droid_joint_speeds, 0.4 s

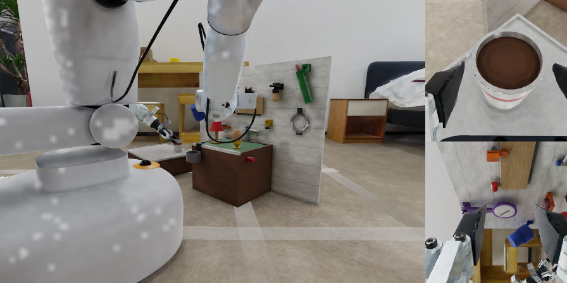R joints -50 14 -31 121 145 16 -34, 427 -137 442, 82 57 0, 0 0 -100, 41. L joints 36 -31 12 -47 -43 -11 52, 514 467 177, 55 -53 -64, -69 -72 0, 78. Camera -212 -768 448, 62 76 -18, 77 -63 0

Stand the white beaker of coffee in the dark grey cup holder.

[0.00, 0.00, 0.00, 0.00, 0.00, 0.00, 0.00, 0.56, 0.01, 0.00, 0.00, -0.01, 0.00, 0.01, -0.02, 0.58]
